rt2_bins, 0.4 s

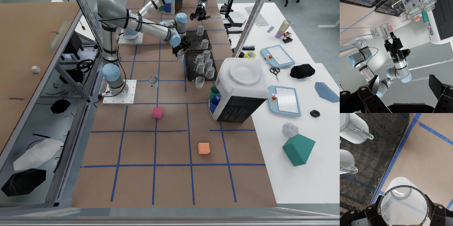R 505 -70 129, 0 0 -100, -88 -47 -1, 73. L 660 281 235, -33 -94 -1, 87 -31 38, 87. Camera 432 -1123 1004, -2 48 -88, 100 0 -2

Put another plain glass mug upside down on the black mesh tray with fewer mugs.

0 175 170 131 162 97 128 159 128 128 128 128 128 128 0
